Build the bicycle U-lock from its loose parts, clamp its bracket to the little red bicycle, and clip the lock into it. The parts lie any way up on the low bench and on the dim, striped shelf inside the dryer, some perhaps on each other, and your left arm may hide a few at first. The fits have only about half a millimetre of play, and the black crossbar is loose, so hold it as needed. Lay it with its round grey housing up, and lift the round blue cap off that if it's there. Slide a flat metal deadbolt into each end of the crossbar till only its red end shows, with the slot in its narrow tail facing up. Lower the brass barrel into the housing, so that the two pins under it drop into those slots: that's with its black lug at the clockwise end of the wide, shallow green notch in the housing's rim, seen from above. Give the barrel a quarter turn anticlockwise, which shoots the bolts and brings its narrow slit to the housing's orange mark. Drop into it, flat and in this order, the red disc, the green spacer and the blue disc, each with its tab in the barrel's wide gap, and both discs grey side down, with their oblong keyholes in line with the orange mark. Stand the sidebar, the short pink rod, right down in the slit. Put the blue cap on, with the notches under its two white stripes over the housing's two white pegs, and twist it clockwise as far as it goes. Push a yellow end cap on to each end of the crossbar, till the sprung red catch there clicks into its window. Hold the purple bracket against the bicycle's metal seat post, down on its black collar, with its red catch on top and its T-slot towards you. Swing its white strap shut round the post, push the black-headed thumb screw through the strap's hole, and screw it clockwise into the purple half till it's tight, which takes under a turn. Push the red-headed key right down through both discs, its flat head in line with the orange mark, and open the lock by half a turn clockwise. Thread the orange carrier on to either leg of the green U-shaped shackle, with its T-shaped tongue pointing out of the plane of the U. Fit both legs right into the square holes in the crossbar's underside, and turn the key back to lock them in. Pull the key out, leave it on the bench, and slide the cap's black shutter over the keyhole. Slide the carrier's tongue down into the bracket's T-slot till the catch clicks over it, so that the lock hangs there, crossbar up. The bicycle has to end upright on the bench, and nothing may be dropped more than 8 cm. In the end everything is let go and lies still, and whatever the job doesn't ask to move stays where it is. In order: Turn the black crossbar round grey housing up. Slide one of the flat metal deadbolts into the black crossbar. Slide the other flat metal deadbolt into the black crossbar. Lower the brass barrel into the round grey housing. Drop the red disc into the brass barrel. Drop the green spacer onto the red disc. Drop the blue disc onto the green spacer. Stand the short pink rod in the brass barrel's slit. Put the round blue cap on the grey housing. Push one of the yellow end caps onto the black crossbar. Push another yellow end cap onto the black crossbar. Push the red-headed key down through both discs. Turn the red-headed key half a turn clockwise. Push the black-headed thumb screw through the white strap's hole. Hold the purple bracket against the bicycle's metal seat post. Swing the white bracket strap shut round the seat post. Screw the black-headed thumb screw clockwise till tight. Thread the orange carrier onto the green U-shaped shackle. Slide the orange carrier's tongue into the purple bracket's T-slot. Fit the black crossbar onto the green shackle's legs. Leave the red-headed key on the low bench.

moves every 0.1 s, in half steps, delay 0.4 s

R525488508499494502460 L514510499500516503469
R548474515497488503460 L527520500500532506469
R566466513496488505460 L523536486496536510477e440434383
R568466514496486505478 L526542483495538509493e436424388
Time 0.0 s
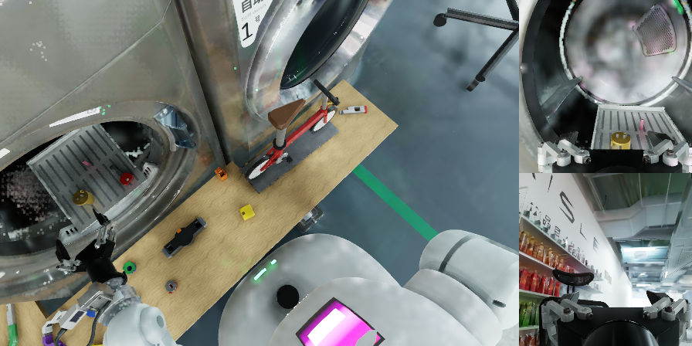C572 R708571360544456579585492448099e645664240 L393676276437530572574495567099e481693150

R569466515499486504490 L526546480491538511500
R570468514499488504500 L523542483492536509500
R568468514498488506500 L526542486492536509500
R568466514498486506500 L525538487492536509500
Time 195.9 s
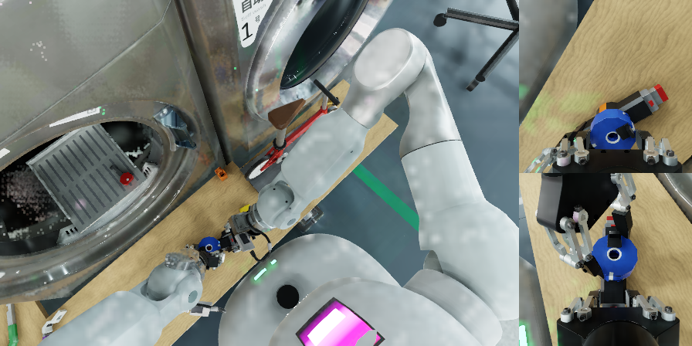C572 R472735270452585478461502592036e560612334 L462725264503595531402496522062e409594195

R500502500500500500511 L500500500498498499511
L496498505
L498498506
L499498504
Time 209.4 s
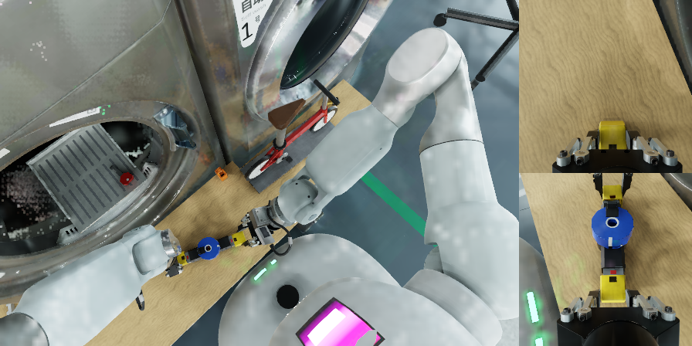C572 R483735274452585480465502594037e576615335 L439732257497600501465498594037e422579217

R487496494 L524500503501502493490
R488496495 L526500501501502493490
R488496495 L524500503501502493490
R486496495 L524500503500502494490
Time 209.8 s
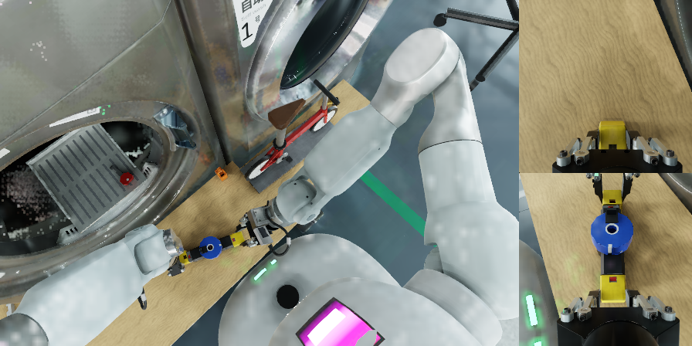C572 R483735274452585480465502594037e575615335 L440732257497600501466498594037e421579217

R486496495 L524500503
R488496495 L524502503
R488496495 L524502503502500494490
R487496497 L524500503502500494490
R487496497 L524500503501502493490
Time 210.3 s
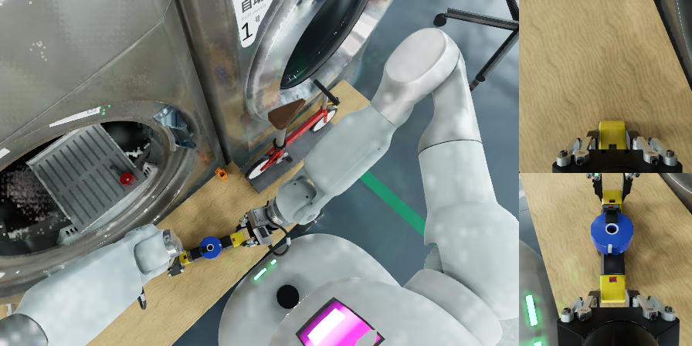C572 R483735274452585480465502594037e575615335 L440732257497600501466498594037e421579217

R488496495 L524500503500502494490
R488496495 L524500503500502494490
R487496497 L524500503501502493490
R487496497 L524500503501502493490
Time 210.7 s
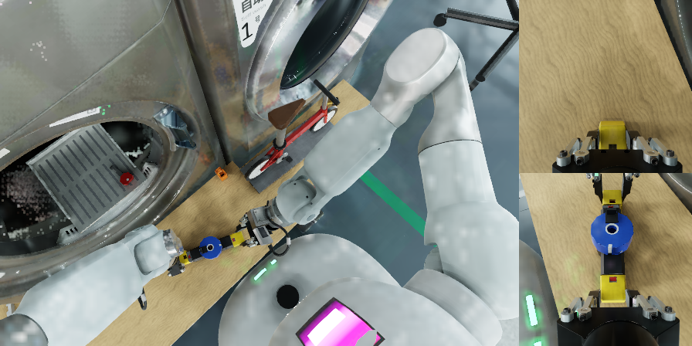C572 R483735274452585480465502594037e575615335 L440732257497600501466498594037e421579217

R488496495 L524500503502500494490
R490498496 L518500500
R493498496 L513500498501500496490
R493498496 L510500498
R496498499 L504500495
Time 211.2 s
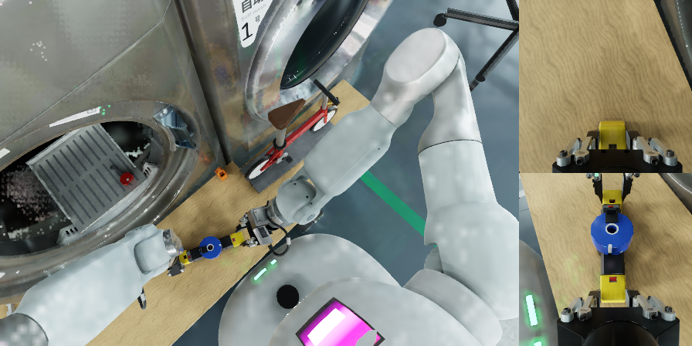C572 R483735274452585480465502594037e575615335 L440732257497600501466498594037e421579217

R498500499 L500500494
Re494494500 L495500493498500499490
Re492494501 L495500496
hold
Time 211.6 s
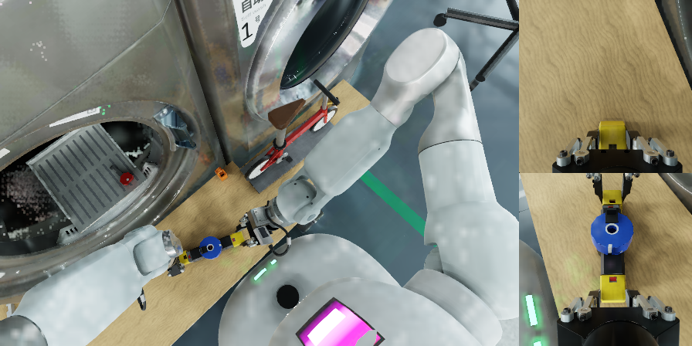C572 R483735274451585480465502593037e575615335 L440732257498600502466498594037e421579216

hold
hold
hold
hold
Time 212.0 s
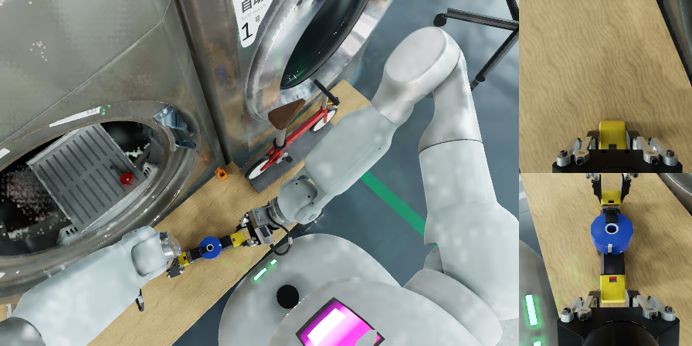C572 R483735274451584479464502593037e575614335 L440732257499600501466498594037e421579216

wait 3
L503498500
L506498500
L507498501
L507500501
L509500502
L509500502
L509500502
L509502502
L510502504
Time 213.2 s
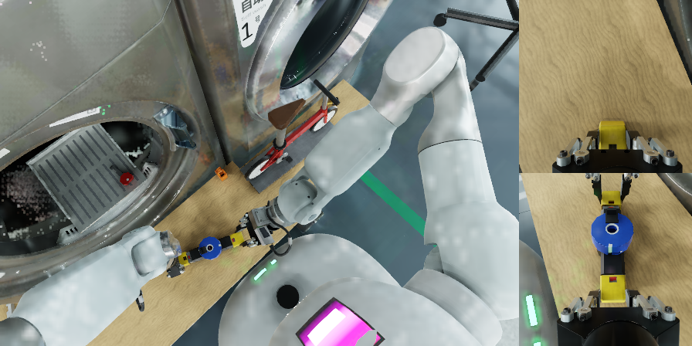C572 R482735274450584479464502593037e575614335 L440732256499600501466499594037e421579216

L510500504
L514500505
R496500499 L519500506
R496500499e487494499 L522502509
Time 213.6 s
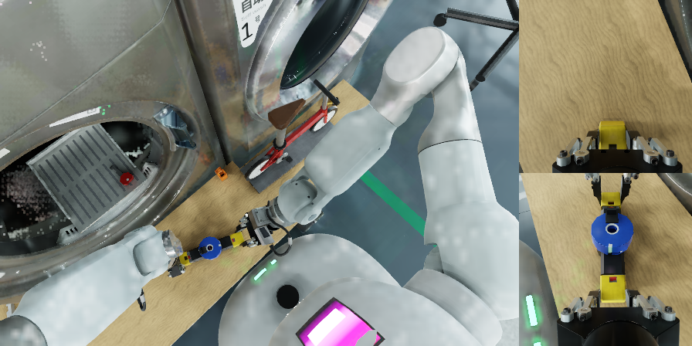C572 R482735274450584479464502593037e575614335 L441732256498600501466499594037e421579216

R494500498 L522502506
R494500498 L519502506
L516502503
L516502503
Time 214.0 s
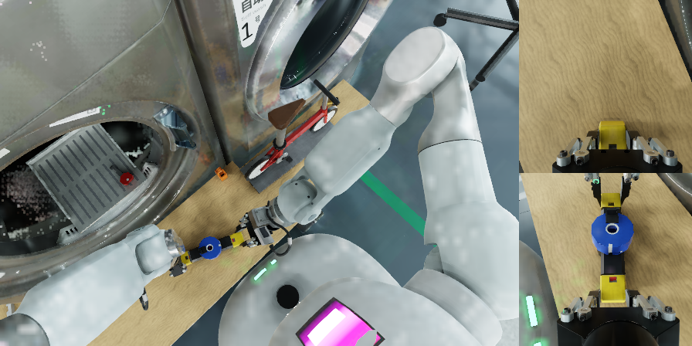C572 R482735274451584479465502594037e574614335 L442731257498600501465499594037e421579217

L516502503
L516502503
L516502503
L516502503
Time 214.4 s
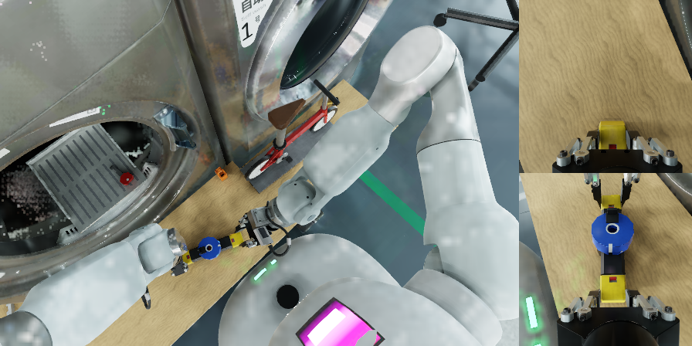C572 R482735273451584479465502594037e573613335 L442731257497600501466499594037e421579218

L516502503
L516502503
L516502503
L516502503
L516502503
L516502503
R500500500 L509502502
R502500501 L503502500
R504500501 L498502499
R507500501 L493500499
R509500502 L490500496
R507500504 L491500498
R506500502 L491500498
R506502502 L491500498
R506502502 L491500498
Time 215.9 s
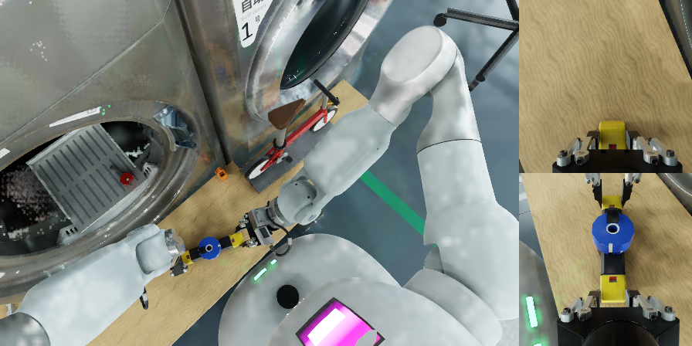C572 R482735273450584479464502593037e574613335 L442732257499600501467499594037e421579217

R506500502 L491500498
R504500501 L491500498
R506502500 L491500498
R506502500 L491500498
R506502500 L493500499
R504504501 L493500499
R504504501 L493500499
R504504501 L493500499
R504504501 L493500499
R504502501 L493500499500498503514
R504504501 L493500499500498503512
R503502500 L496500499500500500509
L503500503
hold
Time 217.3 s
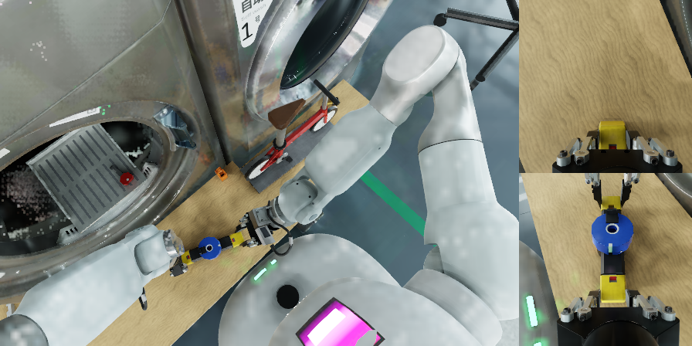C572 R482734274450584479464502593037e574613335 L442732257500600501466499594037e421579217

L504500501
L504500501
L504474501
L503444503500498500500
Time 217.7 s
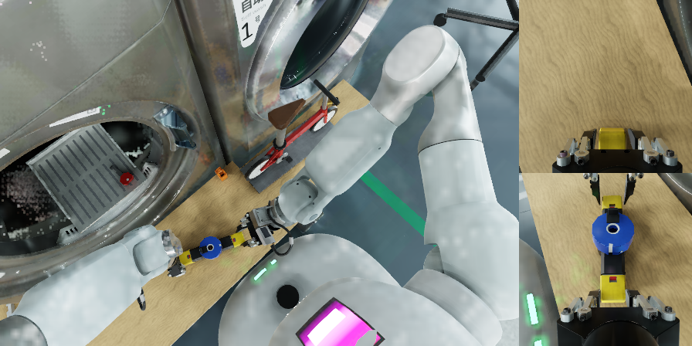C572 R483735274450584479464502593037e574613335 L441732257498600501466498594047e421579216

L494440519510484501500
L484448531516472500500
L485462526517468499500
L484470531517466499500
L488476526517466496500e492490464
L485476526518466497500e497488470
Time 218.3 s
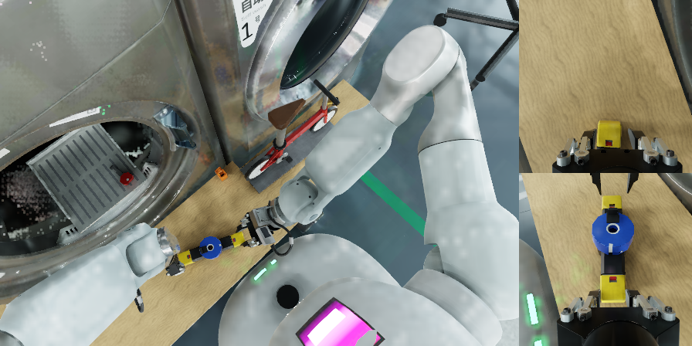C572 R483735274450584479464502593037e574613335 L441723258499600504459496591047e421574211

L483474522516466500500
L485474524517466499500
L488476526518468497500e496494475
L487478523515466498500e502488486
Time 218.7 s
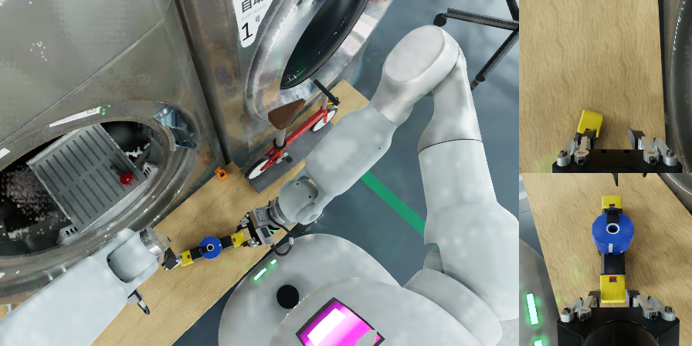C572 R483735274450584479464502593037e574613335 L438718264498599516438486577047e418573202

L486476525514468499500
L489474528517468499500
L487478523515466498500e499498486
L493480520514468496500e502494494
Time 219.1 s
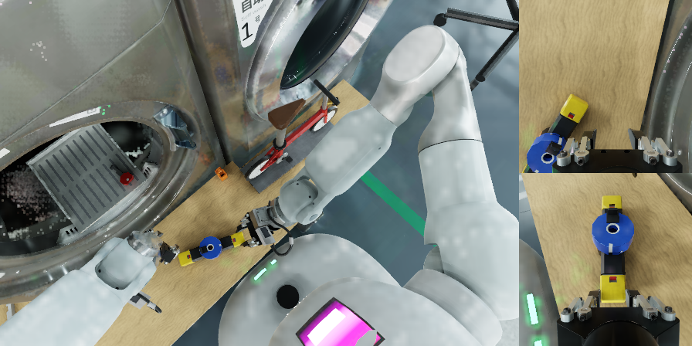C572 R483735274450584479464502593037e574613335 L435713269493596527420479556047e416573196

L486476525516470500500
L492476527517468499500
L492480525517468496500
L493482523517468496500
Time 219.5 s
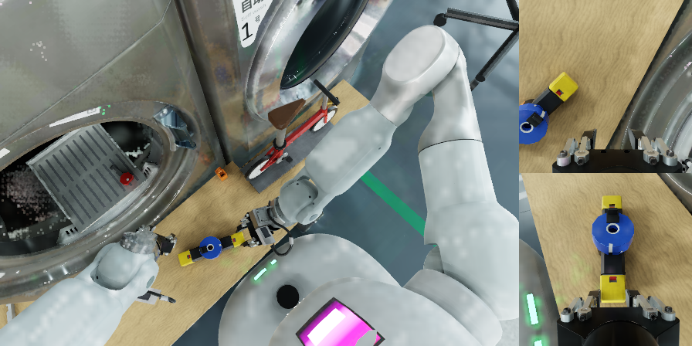C572 R483735274450584479464502593037e574613335 L433708275486593535408475531047e416573193

L491482522515468498500
L494482522515468498500
L493482523515468498500
L494484524514468496500
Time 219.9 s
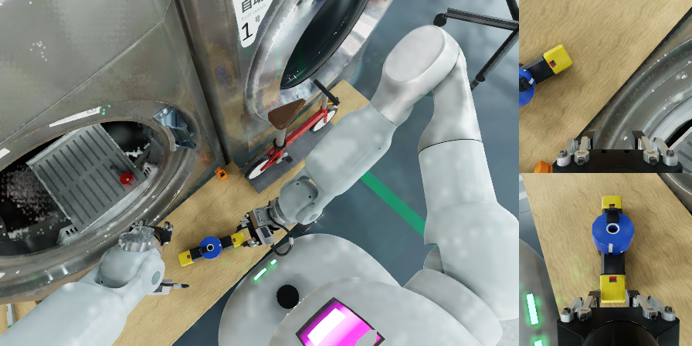C572 R483735274450584479464502593037e574613335 L430703281477588542404473505047e415574192

L494484524514468496500
L493482526515470498500
L493484526515470498500
L493484526515468498500
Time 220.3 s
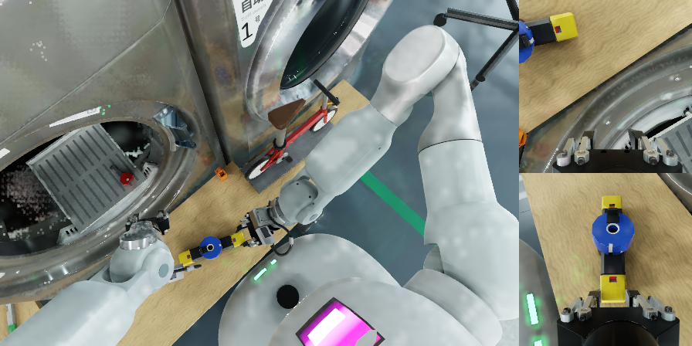C572 R483735274450584479464502593037e574613335 L427698286467583545406475477047e414577193

L493484526514468499500
L495486527514470499500
L495486530515470498500
L495486527515468498500
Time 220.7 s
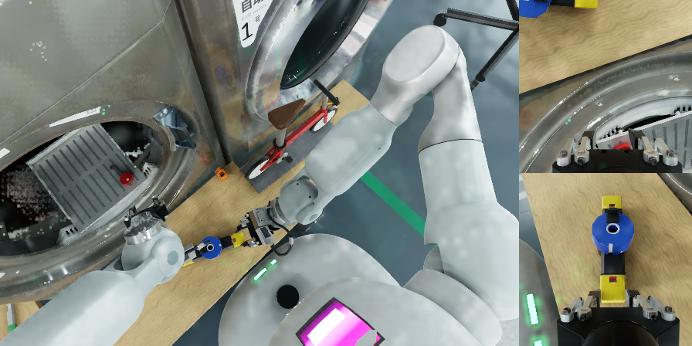C572 R483735274450584479464502593037e574613335 L424694291457578546414481452047e413580197

L489488530514468499500
L489496533513472498500
L494502524507484498500e503520527
L495512514
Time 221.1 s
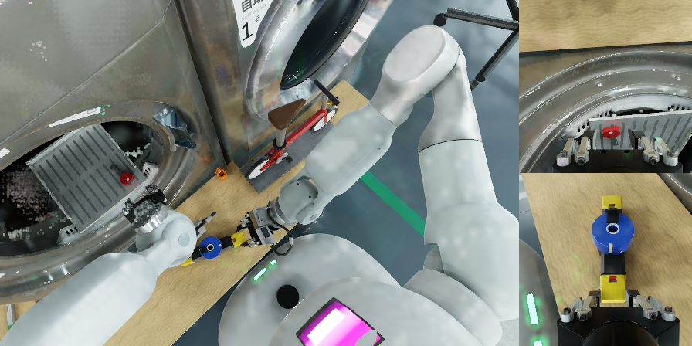C572 R483735274450584479464502593037e574613335 L421689296447573543429489430047e414583204

L491518511501498498500
L491518511
L492516506
L493514508
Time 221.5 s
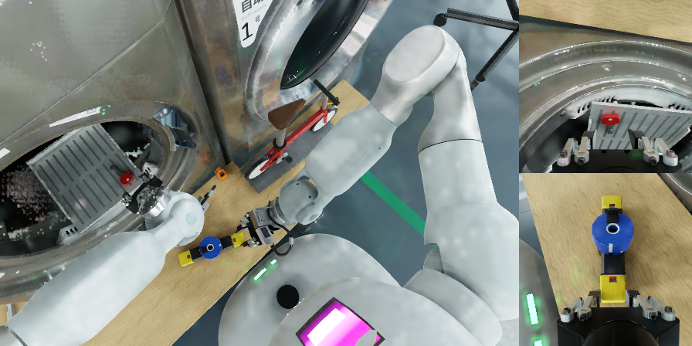C572 R483735274450584479464502593037e574613335 L419688301441571539442496419047e415586210

L493514508502498501500
L493514508
L495514506
L497508503
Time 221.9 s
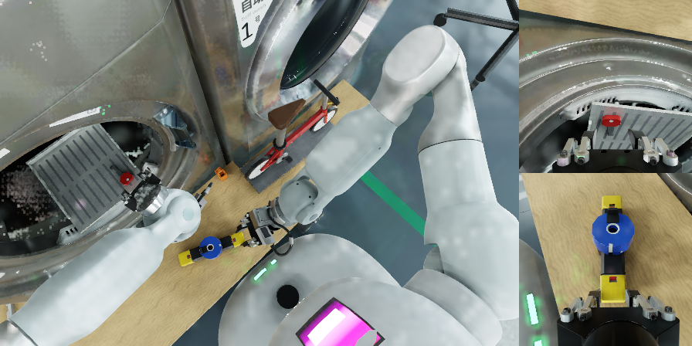C572 R483735274450584479464502593037e574613335 L417690303441571539442497418047e415589211

L500504500
L502504501
L502504501
hold
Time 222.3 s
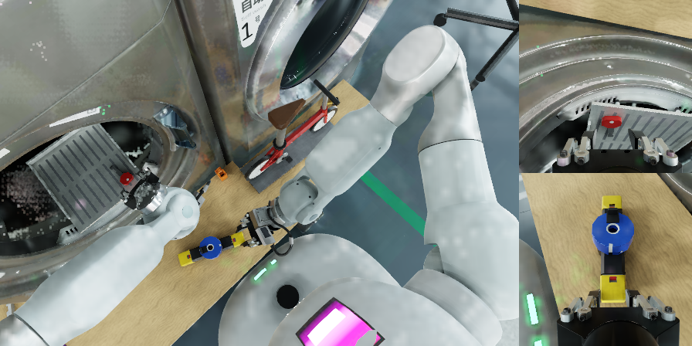C572 R483735274450584479464502593037e574613335 L415692304440570539444497418047e415590212

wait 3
L491514508
L484524512500504500500
L482528508
L485522502
L486516504
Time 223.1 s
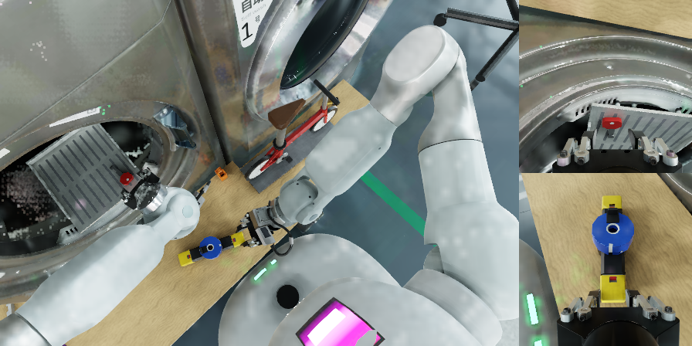C572 R483735274450584479464502593037e574613335 L415693305440570539443497418047e415591212

L488514505
L490514505
L493514505
L493512505
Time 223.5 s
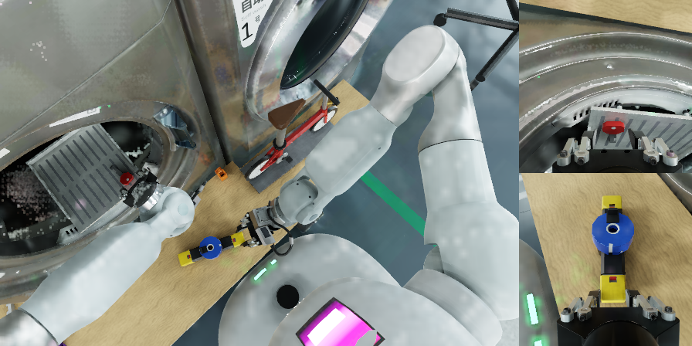C572 R483735274450584479464502593037e574613335 L413697307441570540441497419047e415593213

L492512506
L493508505
L497506500498500499471
L500502500498500499471
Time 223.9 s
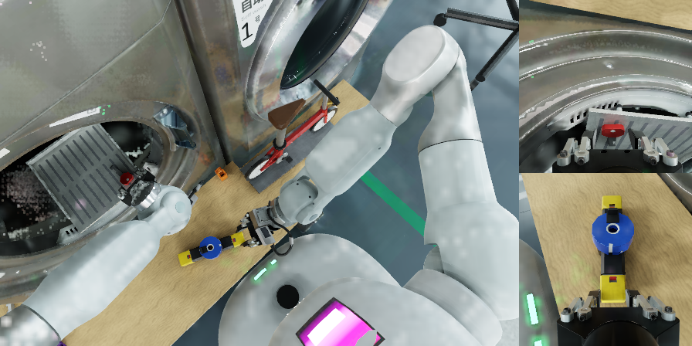C572 R483735274450584479464502593037e574613335 L410699308441570540442497419047e415595214

L498500499500500500479
L500500497500500500486
L500500497500500500486
L500500497500500500486
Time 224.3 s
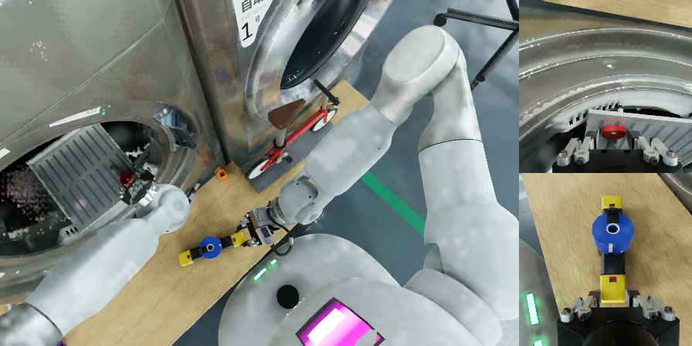C572 R483735274450584479464502593037e574613335 L409701309441570540441497419037e415596214

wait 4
L509486489
L520470477
L536468468500498494490
L544472462499494489490
L544474465500490479490
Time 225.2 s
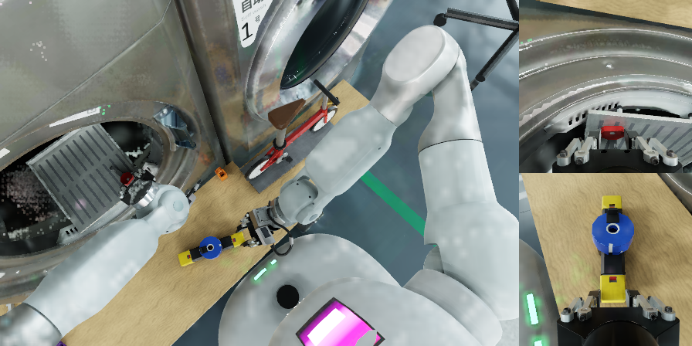C572 R483735274450584479464502593037e574613335 L409701309441570540441497419034e415595214

L543476469498486469490
L534476474496482468490
L528476477498482469490
L528478477498484469490e484512454
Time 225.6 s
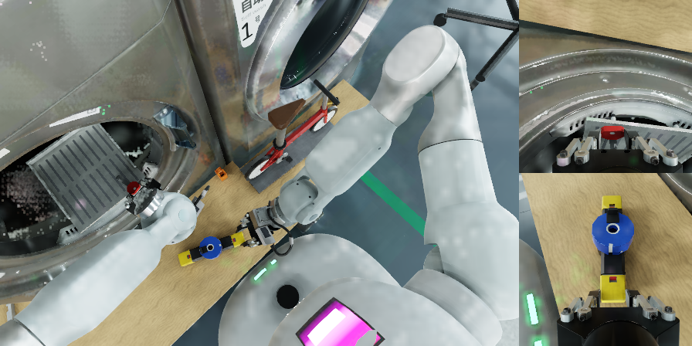C572 R483735274450584479464502593037e574613335 L418697300445575536444499417034e413592209

L528480474498482466490
L531486474496482465490
L527486476496482468490
L527488476496482468490
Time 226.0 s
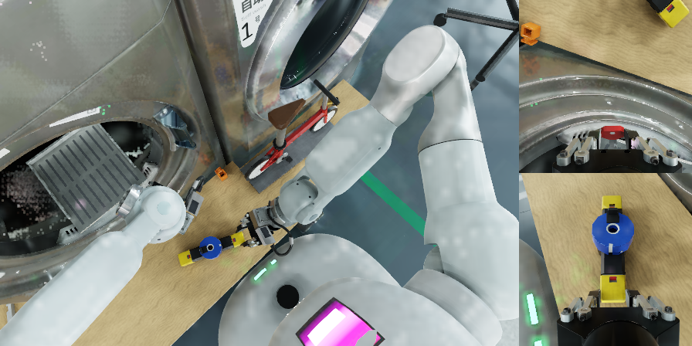C572 R483735274450584479464502593037e574613335 L426694295459586529453507412034e411592202

L528492474495482466490
L528496474495482466490
L530498475496482468490
L528502474496482468490
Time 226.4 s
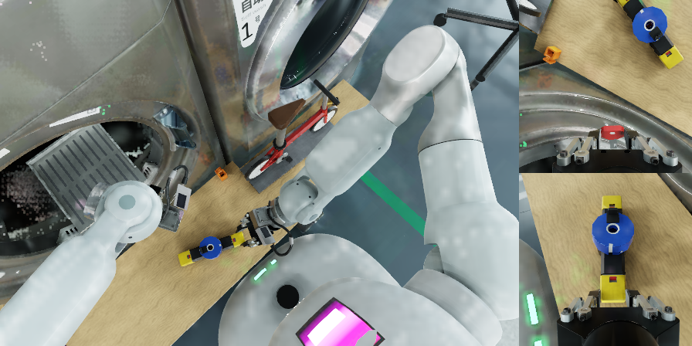C572 R483735274450584479464502593037e574613335 L434690289481596521469514406034e408595193

L529504473495482466490
L528508474495482466490
L530510475496482465490
L531514474496482465490
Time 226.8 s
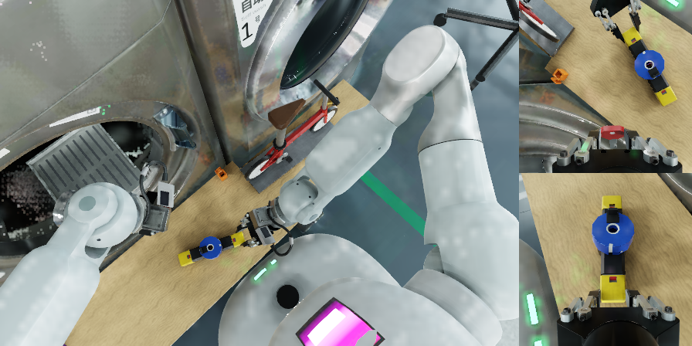C572 R483735274450584479464502593037e574613335 L442689283503599516484516403034e407599186

L529516473495480466490
L529518473495482466490
L529520473495482466490
L529522473495480466490
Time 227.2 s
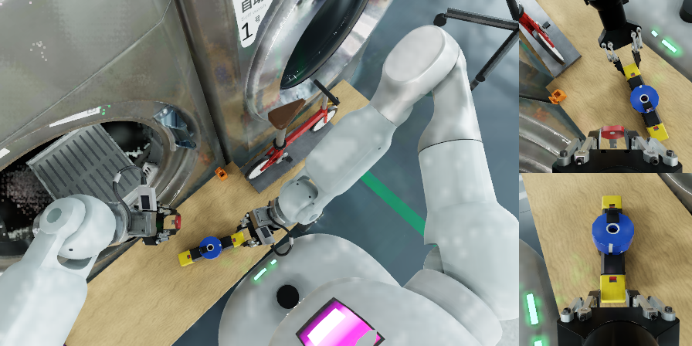C572 R483735274450584479464502593037e574613335 L449690278526596514500515401034e406604179

L531522471495482466490
L529522470494482468490
L525520474494484471490
L517516480497490479490
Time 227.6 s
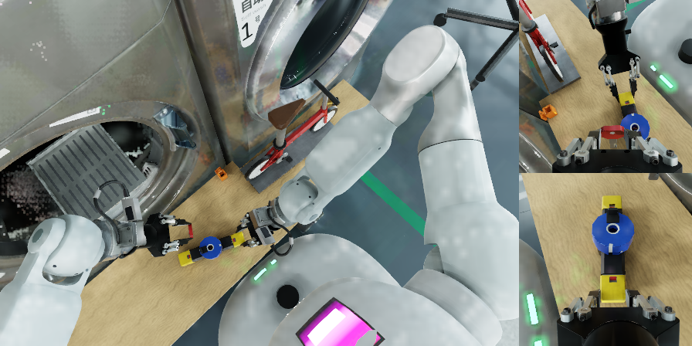C572 R483735274450584479464502593037e574613335 L456693272547587515515509402034e406610172

L506522490498494490490
L501524496498496496490
L503522497498498496490
L501518498
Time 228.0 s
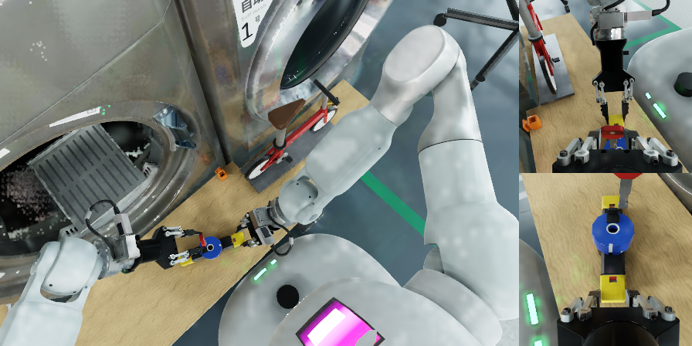C572 R483735274450584479464502593037e574613335 L462696268562577518526502404034e407615165

L503516500500498497490
L504514501
L503516500500498497490
L502514501
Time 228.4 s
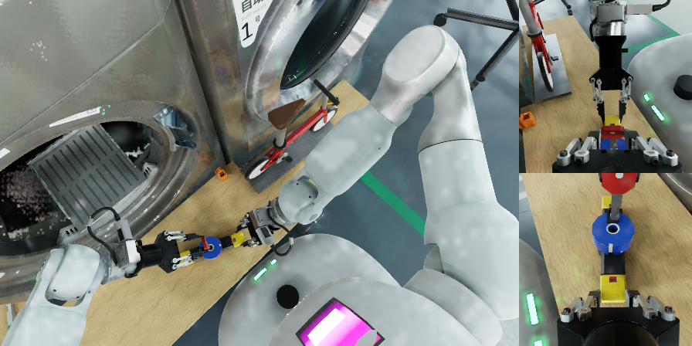C572 R483735274450584479464502593037e574613335 L463700266565573519529499404034e407618164

L500508500
hold
hold
hold
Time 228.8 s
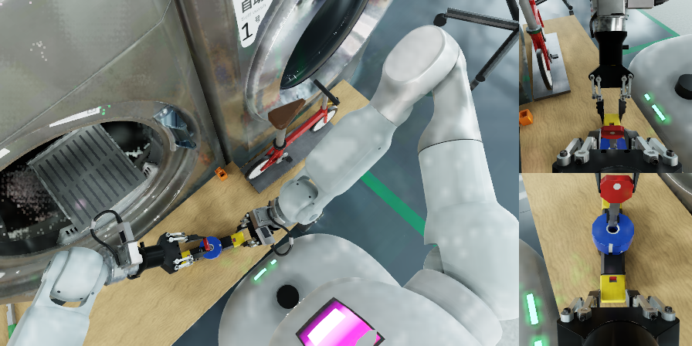C572 R483735274450584479464502593037e574613335 L464703265566572520530498405034e407619164

L499504502503502505490
L497510500506504511490
L501508498505502507490
L500508500
L500512500
L500514500
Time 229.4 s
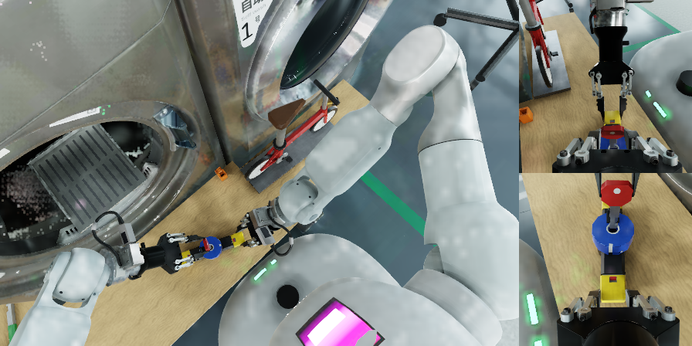C572 R483735274450584479464502593037e574613335 L463705265564574520530500405034e407619164

L500516500
L500516500
L500512500
L502506501
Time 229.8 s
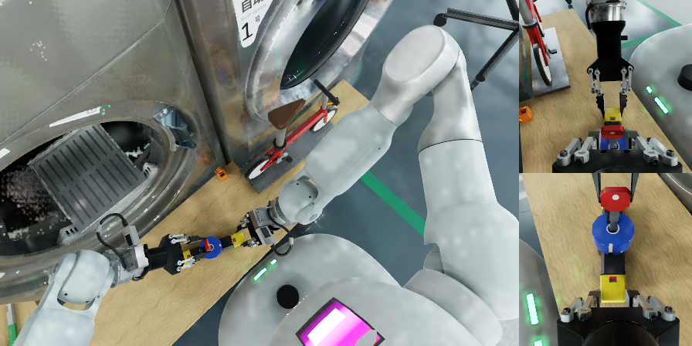C572 R483735274450584479464502593037e574613335 L463706265563575521530502405034e407619163

hold
hold
hold
hold
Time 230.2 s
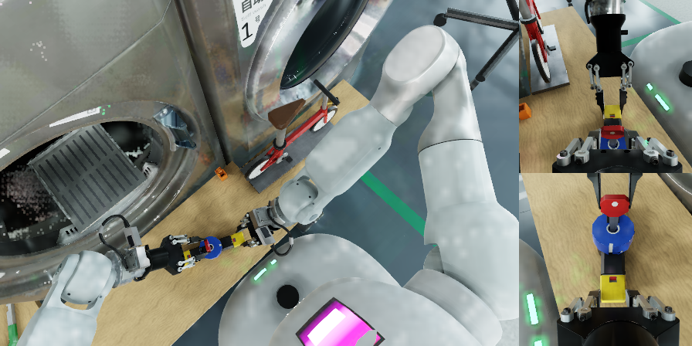C572 R483735274450584479464502593037e574613335 L463709265563575521530502405034e407620164

L500506500500506500490
L500512500500512500490
L500512500500508500490
L502510501
L500512500
L501514498500502500490
L501516498500504500490
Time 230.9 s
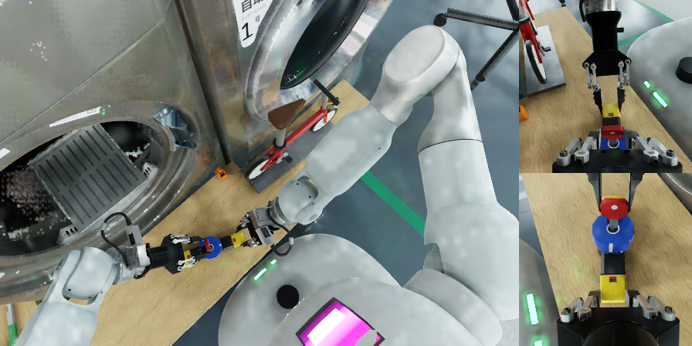C572 R483735274450584479464502593037e574613335 L463710265564575519525502403034e407621166

L500512500
L500506500
L498506499
L498506499
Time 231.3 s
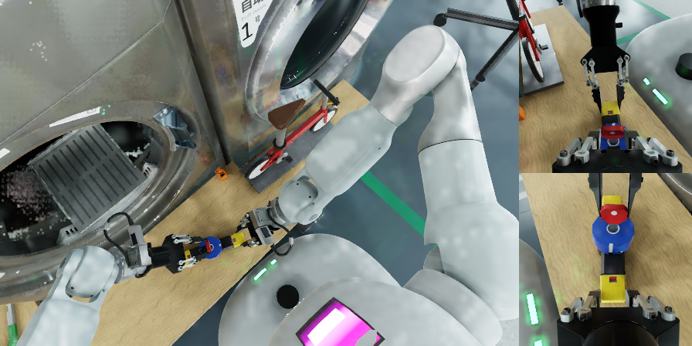C572 R483735274450584479464502593037e574613335 L463713265564575518524503403034e407621167

L498506499
L498506499
L498506499
L498506499
L498506499
L498506499
L498506499
L498506499
L498506499
L498506499
L498506499499500502522
L498506499499500502522
L500504500498500499517
L500500500500500500505
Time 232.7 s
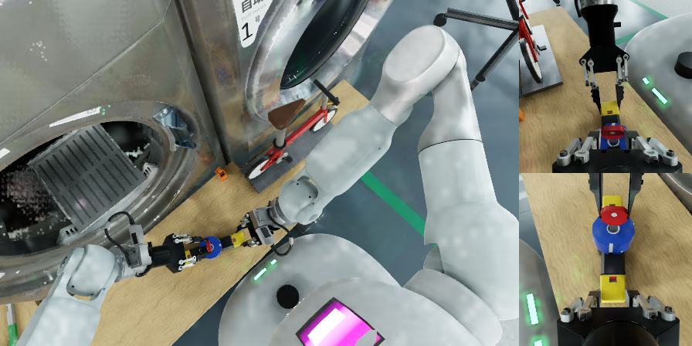C572 R483735274450584479464502593037e574613335 L464713265565574517523503403034e407622168

hold
hold
hold
L497500500495500514500
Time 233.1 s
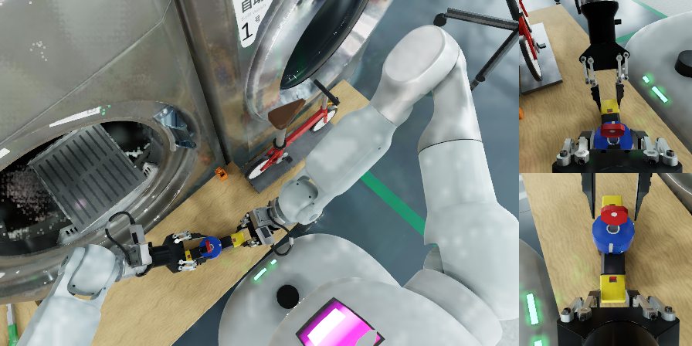C572 R483735274450584479464502593037e574613335 L463714265564575517523502403054e407622168

L497500500490498526500
L508490507492502530500
L508490507492504530500
L509490508492504530500
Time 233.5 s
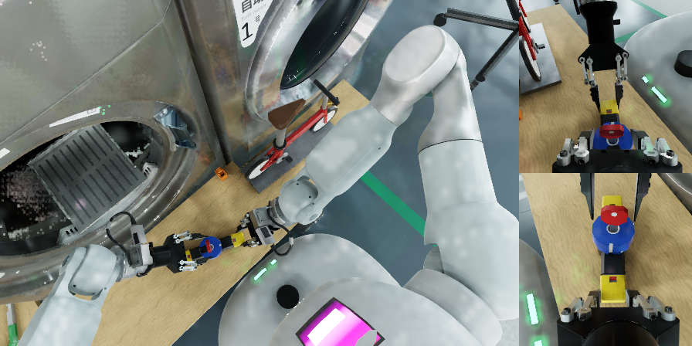C572 R483735274450584479464502593037e574613335 L463715265563576516523502403054e407621169

L508492507492502533500
L510492506492504533500
L512492505492504530500
L510492506491504532500
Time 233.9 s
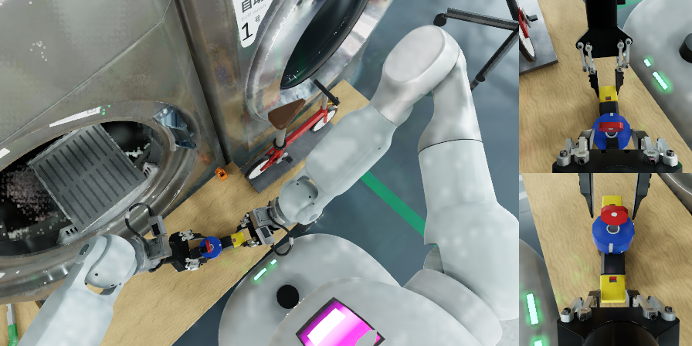C572 R483735274450584479464502593037e574613335 L463715264544589510525499403054e406618173

L509494505491504532500
L513494506489506530500
L504488511491506535500
L479472527499510531500e574348619
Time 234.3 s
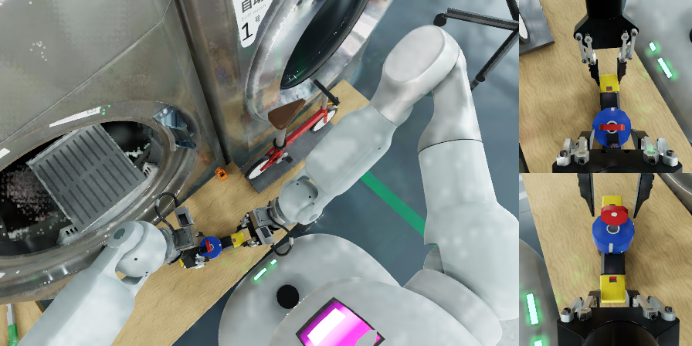C572 R483735274450584479464502593037e574613335 L462715265525597504526498404054e406614182

L483472528504512517500
L496490510502504504500
hold
hold
